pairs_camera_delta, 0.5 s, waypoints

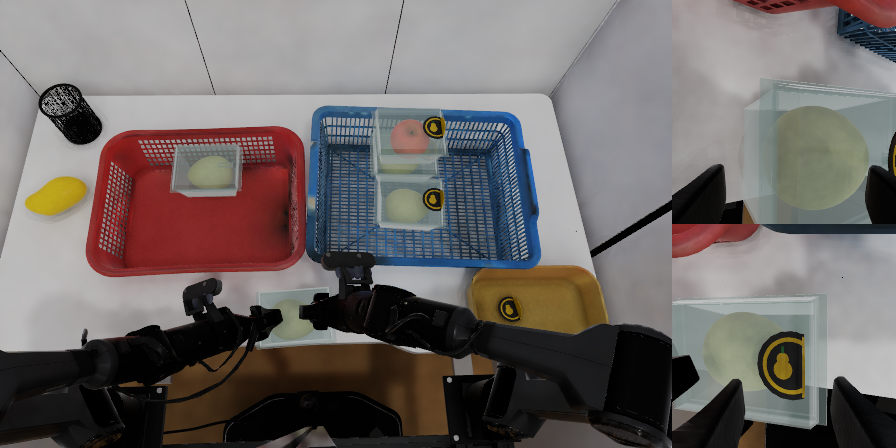R -8 140 776, -35 12 93, 94 5 34, 45. L -133 168 820, 54 -5 84, 80 -30 -53, 71. Camera 902, 3 -39 -92

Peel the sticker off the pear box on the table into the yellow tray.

R: position x=+1 y=-1 z=+3 rotation rx=+0.0 ry=+0.2 rz=+1.0 grip=-1 | L: position x=+0 y=+0 z=+0 rotation rx=+0.1 ry=+0.0 rz=+0.2 grip=-1
